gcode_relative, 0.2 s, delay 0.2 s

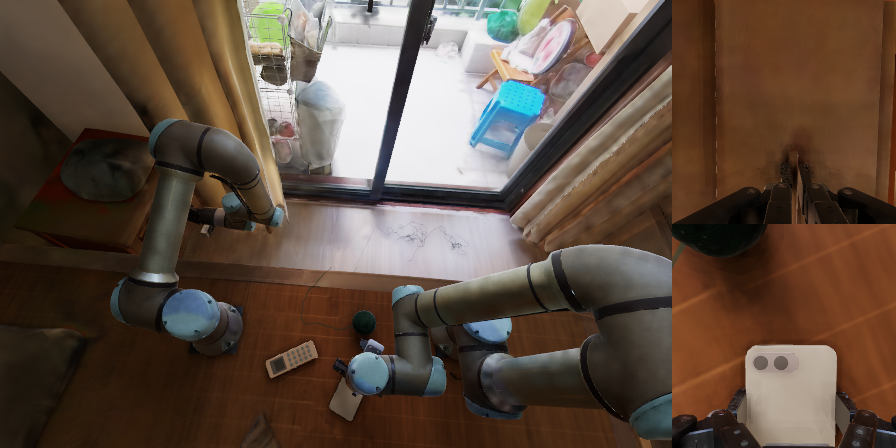R -129 -56 364, 0 0 -100, -47 -88 0, 72. L 474 655 232, 12 99 1, 0 -1 100, 8. Camera -163 21 1349, 47 -1 -88, 1 -100 2

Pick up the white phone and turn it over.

T1 G91 G1 X0.5 Y-1.0 Z1.7 A0.0 B0.0 C0.0 S31.4
T2 G91 G1 X-0.9 Y-6.7 Z-0.2 A0.0 B0.0 C0.0 S0.1
